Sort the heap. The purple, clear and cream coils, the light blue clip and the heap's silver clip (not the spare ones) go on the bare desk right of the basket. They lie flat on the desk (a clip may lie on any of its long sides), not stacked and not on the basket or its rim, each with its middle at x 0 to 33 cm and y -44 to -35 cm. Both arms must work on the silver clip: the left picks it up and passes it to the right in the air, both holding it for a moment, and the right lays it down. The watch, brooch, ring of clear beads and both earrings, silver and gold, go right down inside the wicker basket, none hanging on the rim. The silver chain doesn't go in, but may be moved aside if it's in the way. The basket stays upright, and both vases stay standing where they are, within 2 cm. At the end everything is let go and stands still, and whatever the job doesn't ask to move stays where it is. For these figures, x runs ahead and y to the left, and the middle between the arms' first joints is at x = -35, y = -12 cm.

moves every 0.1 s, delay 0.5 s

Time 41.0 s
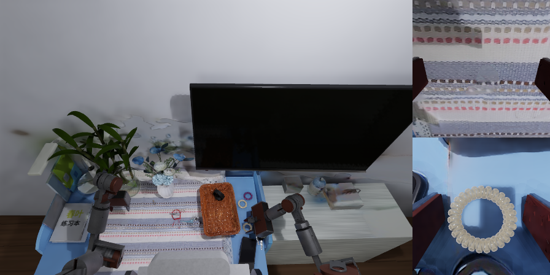C548 R549804358448586499498500600060e625772295 L379787377500600499600500501084e374764317

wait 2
R500491500
R500483500
R497470500500500498500
R494460501500501496500
R475458504501502495500
R459459505500502495500
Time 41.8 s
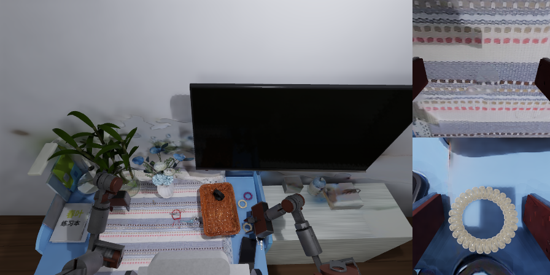C548 R549803358448586499498500600060e625772296 L379787377500600499600500501084e374764317

R446474506500501495500
R439488508501501494500
R438495506500502494500
R436497506500502495500
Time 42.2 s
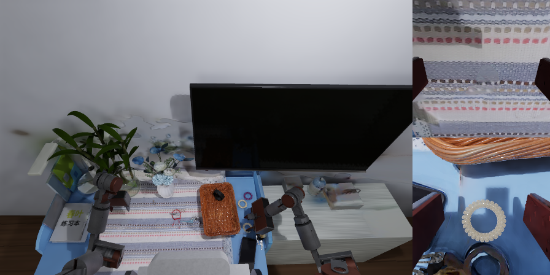C548 R545788359452588500502500600060e618769306 L379787377500600499600500501084e374764317

R437498506500502495500
R437499506500502494500
R437499506500501494500
R437499505500501495500
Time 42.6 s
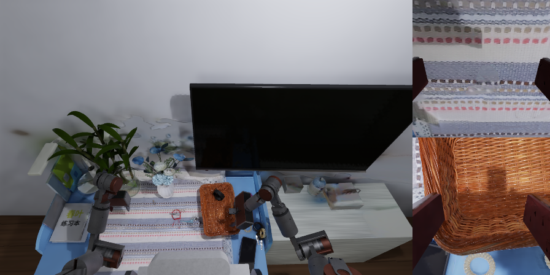C548 R520781361460592502505500600060e597765322 L379787377500600499600500501084e374764317

R441507505500502495500
R445514505500502495500
R461520503500502496500
R477523501500501497500
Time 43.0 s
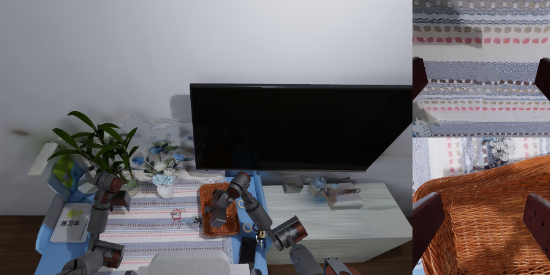C548 R493781363469595502508501600060e573759329 L379787377500600499600500501084e374764317

R489521500500501497500
R496517499
R499508500
hold
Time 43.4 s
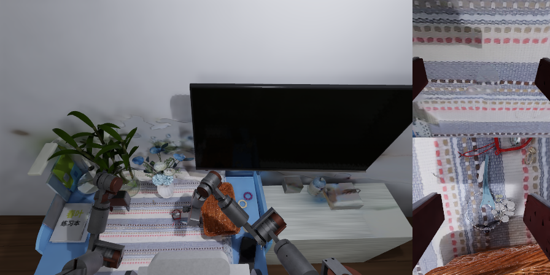C548 R471786364476597503511500599060e555752331 L379787377500600499600500501084e374764317

hold
hold
R496508501500500499495
R493515502500500499495
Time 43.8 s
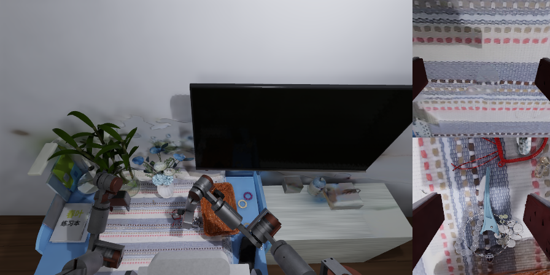C548 R468793364478598503513500599060e551752329 L379787377500600499600500501084e374764317

R493515501500500500491
R494514501500500500491
R496512501500500500491
R498510500500500500491
R499508500500500500491
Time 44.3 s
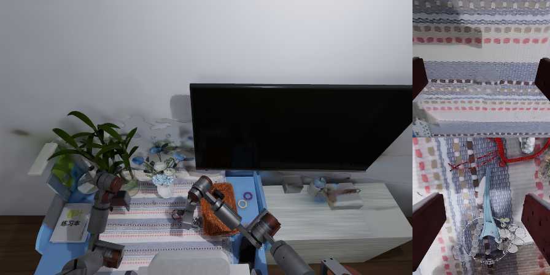C548 R467797365479598503513499599056e551752328 L379787377500600499600500501084e374764317

R500507500500500500491e503499504
R500506500500500500491e504498504
R501504501500500499491
R500502500500500499494
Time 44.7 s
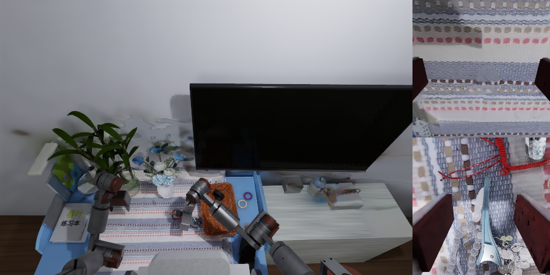C548 R465801366479598503513499599043e550753327 L379787377500600499600500501084e374764317

hold
hold
hold
hold
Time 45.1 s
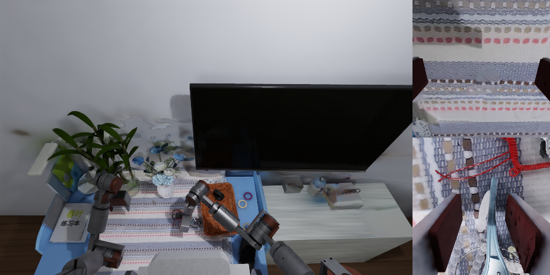C548 R465805365480598503512499599028e550753327 L379787377500600499600500501084e374764317

R500500500500500500495
R500500500500500500495
R500500500500500500491
R500500500500500500491
R500500500500500500492
R500500500500500500493
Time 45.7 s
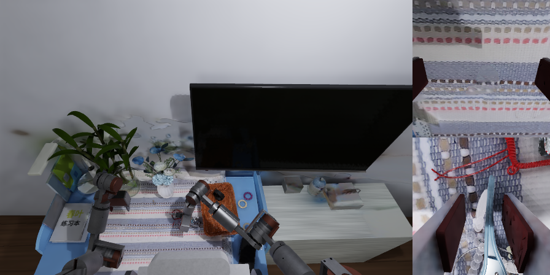C548 R465805365480598503512499599024e550753328 L379787377500600499600500501084e374764317

R500500500500500500494
R500500500500500500495
R500500500500500500495
R500500500500500500495
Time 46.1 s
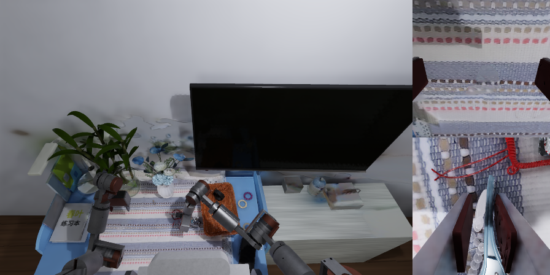C548 R465805365480598503512499599014e550753328 L379787377500600499600500501084e374764317

R500500500500500500506
hold
hold
hold
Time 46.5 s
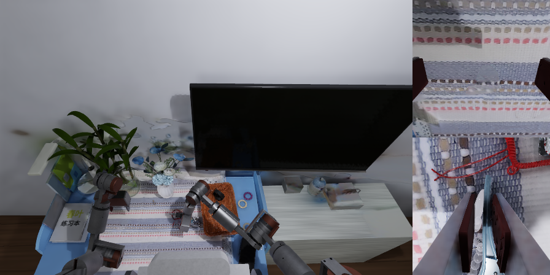C548 R465805365480598503512499599011e550753328 L379787377500600499600500501084e374764317

R500491500 L500500500500500500460
R500482500 L500500500500500500460
R503467501 L500500500500500500460
R506456501500499501500 L500500500500500500475
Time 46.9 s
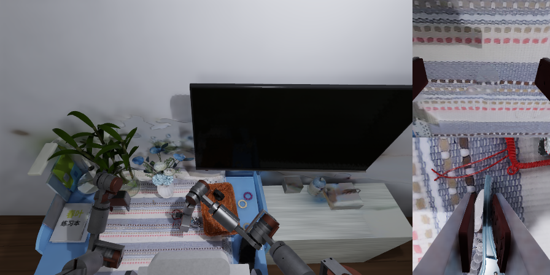C548 R465805365480598503512499599011e550753328 L379787377500600499600500501084e374764317

R521453504500498502500 L500500500500500500490
R536453506500497502500
R551470509
R561486509500498501500
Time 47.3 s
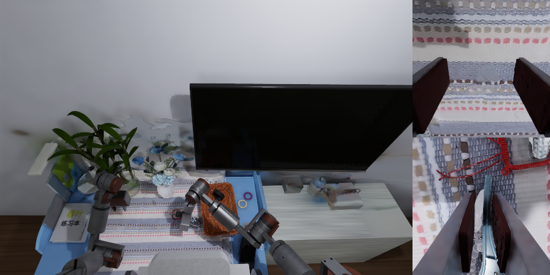C548 R466797366480598503513499599011e551750330 L379787377500600499600500501034e374764317

R564496509500498501500
R565500510500498501500
R565501510500498501500 L507500495499504501500e496500499
R565501510500498501500e544512491 L514500491499509502500e497501499
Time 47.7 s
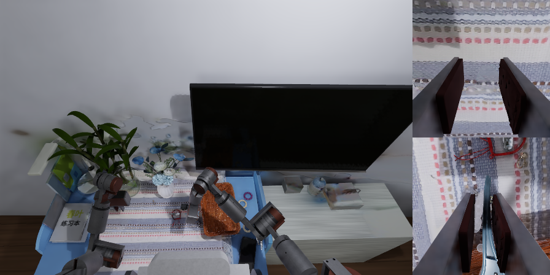C548 R479778368477597503509499600011e560748336 L379787377500600499600500501026e374764317

R565502509500498501500e543511489 L524501485498516502500
R565502509500499501500 L531501479496520503500
R562510509500499501500 L540503473496525505500
R559519508499499501500 L547504470496529505500
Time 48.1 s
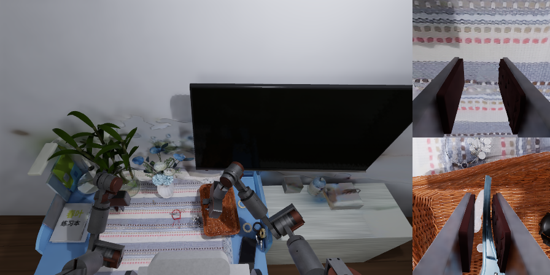C548 R507777373476597502505499600011e580752337 L381787376500600499600500498026e374765317

R543527505499498501500 L550505472495531505500
R529533504 L552506476495531505500e517497508
R516531502 L555506489495530506500e518489519
R508528500500499501500 L557505501495531506500
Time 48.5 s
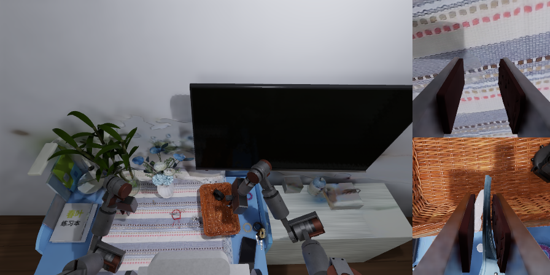C548 R535779377474597501501499600011e599756333 L394787368493600496595506468026e377766316

R504523500 L554503516495531505500
R503519500 L551503526495531505500
R501514500 L548502529496529505500
R500512500 L546502529497527505500
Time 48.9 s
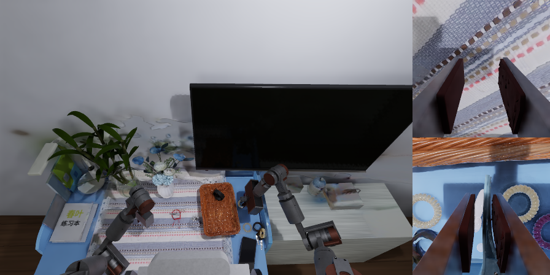C548 R549791380473596500500500600011e612760326 L417791358481598493569508428026e385764320

R500510499 L536503523497521504500
R500507499 L527503518498516503500
R500506500 L519502513499512502500
R500505500 L514501509499508501500e520498497
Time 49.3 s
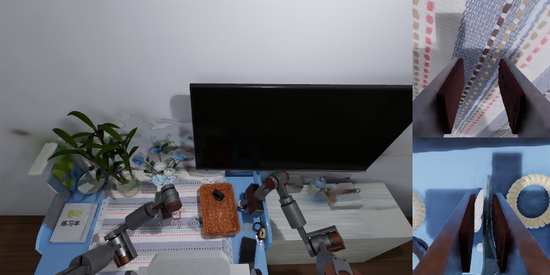C548 R549799380472596500498500600011e614762322 L439793368471596496527504404026e397754332

R500503500 L508501504499504501500e514503494
L503501500
hold
hold
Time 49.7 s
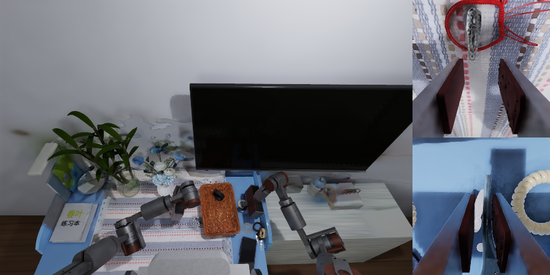C548 R549803380472596500498500600011e615763321 L450794376466594501502501400026e407745339

hold
L501506499
L501513498500499500500
L501514498
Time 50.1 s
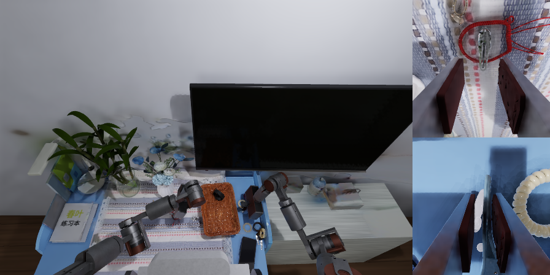C548 R549804380472596500498500600011e615764320 L454794378465594502496501400026e412744339

L501513498e504512489
L501511499e505513488
L501510499
L500508499
L500506500
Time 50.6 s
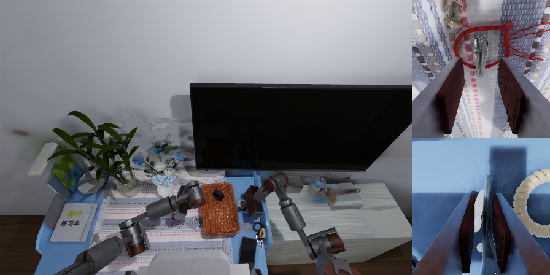C548 R549804380472596500498500600011e615764320 L454797377465594501497500400026e412745338

L500504500
L500504500e503507493
L500503500e503506493
hold
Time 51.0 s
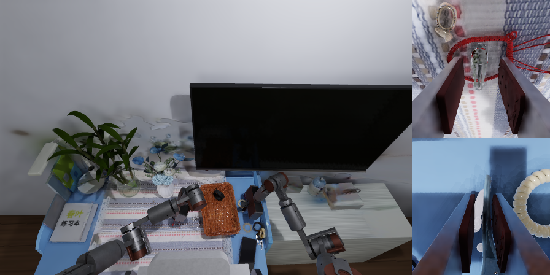C548 R549804380472596500498500600011e615764320 L454802377465594501497500400026e413748335

hold
hold
L500500500501500499495
L500500500501500499495
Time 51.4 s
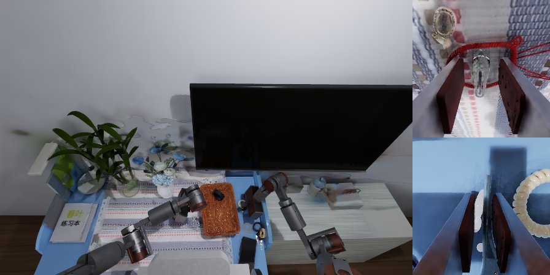C548 R549804380472596500498500600011e615764320 L454804378465594502497501400026e414750333

L500500500500500500491
L500500500500500500491
L500500500500500500492
L500499500500500500493
L501499500500500500495
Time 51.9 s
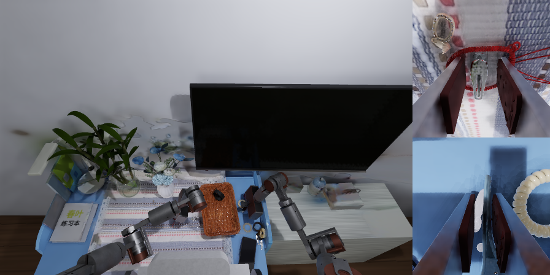C548 R549804380472596500498500600011e615764320 L455804377466594502497501400022e414750333

L500500500500500500495
L500500500500500500495
L500500500500500500506
hold
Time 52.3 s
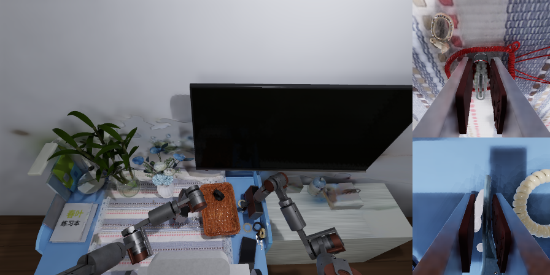C548 R549804380472596500498500600011e615764320 L454804377466594502497501400011e414750333

hold
hold
hold
R500500500500500500514 L500491499
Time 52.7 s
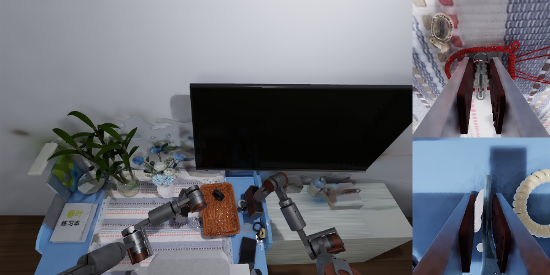C548 R549804380472596500498500600011e615764320 L454804377466594502497501400011e414750333

R500499500500500500511 L501482498
L503483496500490500500
L504485495500481500500
R500493500 L505487493500474500500
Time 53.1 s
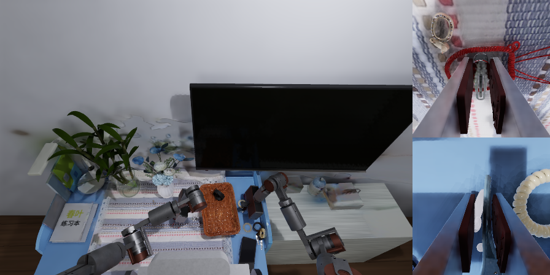C548 R549804380472596500498500600011e615764320 L454804377466594502497501400011e414750333

R500486500 L506489491500468500500
R496476498500502500500 L507490490499468499500
R492469496500503501500 L508490489499468499500e504492505
R486460493501505502500 L507490489500467500500e497492508
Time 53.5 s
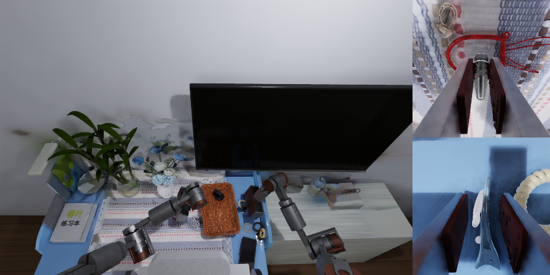C548 R549804380472596500498500600023e614763321 L455798375466594497512501401011e417749333

R482453490501507502500 L506490491500468500500
R475455486501507503500 L507490491499468500500
R469460482501507503500 L506491491499467500500e495502500
R462469478501507502500 L507490491500468499500
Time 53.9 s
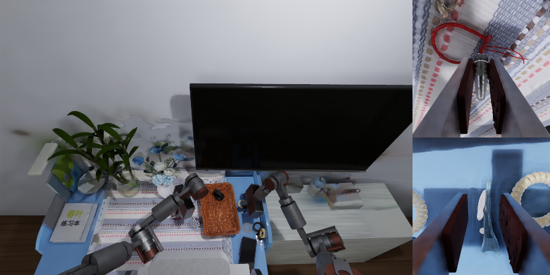C548 R549797379472596500500500600023e613762323 L458793372471594483554501416011e423747332

R457477476501507502500 L506491490500468499500
R454487473501506503500 L507491490500468499500
R452495472501506503500 L507491491500468500500e494511492
R452498472501507502500 L507491490500467500500e494512490
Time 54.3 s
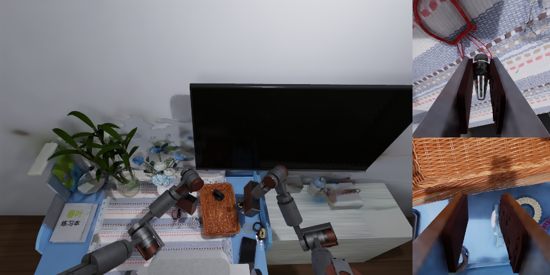C548 R538776372468595504513500599023e604760328 L462789367485594469592501461011e423746333

R452499472501507502500 L507491490500468499500
R451500473501507503500 L507491490500468499500
R450500475501507503500 L507491490499467500500e496514486
R453499486501506502500 L506492491500469499500e495514487
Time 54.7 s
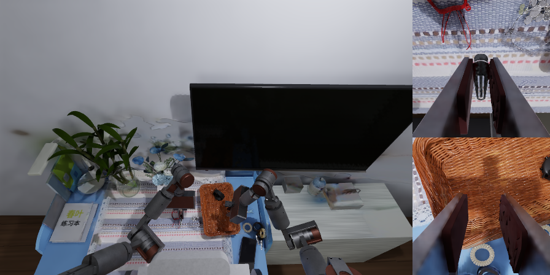C548 R518769361465593510525499597022e588762328 L465784363503594467599501511011e422750329

R456499496501505502500 L506492492500470499500
R466500504500504502500 L505494493500476500500
R475501509500504501500 L504495494500482500500e496508492
R483502508501503501500e497493509 L502497496500487500500e491506498
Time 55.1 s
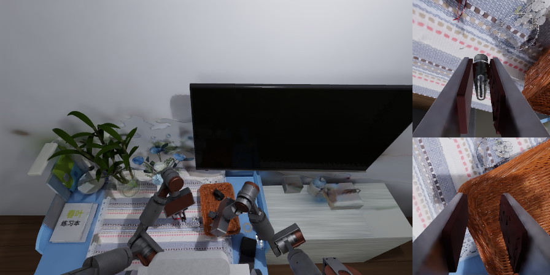C548 R498769349464592515536499593022e572764323 L468779359520594473580501560011e422756323

R487503506500502501500e503494510 L501498497500492500500
R495502504 L501499499500496500500
Le495501502
Le494501502
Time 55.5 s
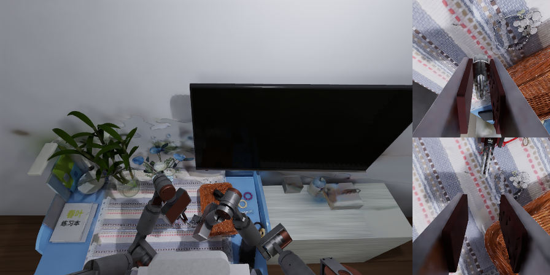C548 R483770350463591518543500590022e562763321 L470776356529594482551501586011e422761318

hold
hold
hold
R498505501
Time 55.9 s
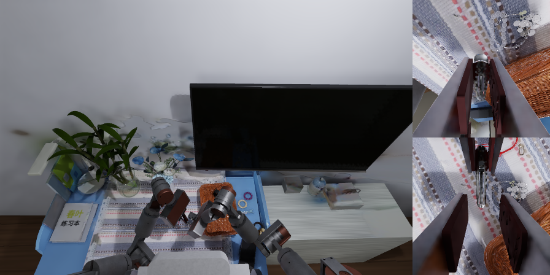C548 R480771351462591519545500589022e561762323 L471776355530594484545501589011e421762317

R495511501
R496511501
R497509501e508500503
R497507501e508499505
R498506501
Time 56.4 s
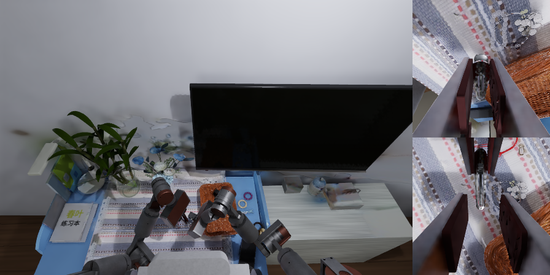C548 R479771351462590519545500589022e562762322 L471776355530594484545501589011e420762317

R498505501501499500500
R499504500
R500502500
Re503498504
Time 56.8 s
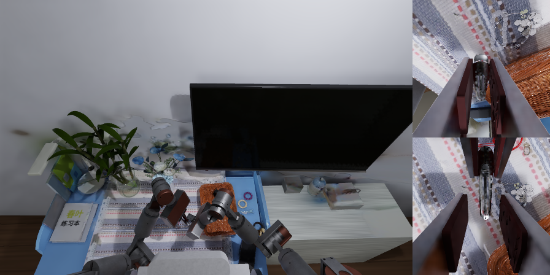C548 R477775351462591519545500589022e563763322 L471776355530594484545501589011e420762317

Re503498504
hold
hold
hold
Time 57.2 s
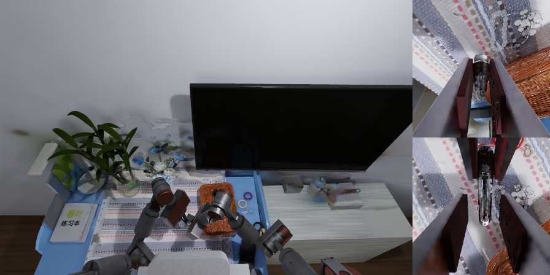C548 R477776352462590520544499590022e564763323 L470776355530594484545501589011e420762317

R500500500500500500495
R500500500500500500495
R500500500500500500491
R500500500500500500491
R500500500500500500494
R500500500500500500495
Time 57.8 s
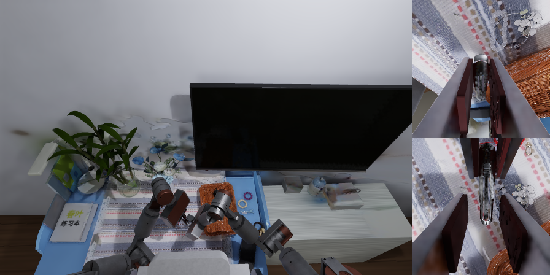C548 R477777351462590519544499590020e565762323 L471776355530594484545501589011e420762317

R499500500500500500495
R499500500500500500495
R500500500500500500495
R500500500500500500506
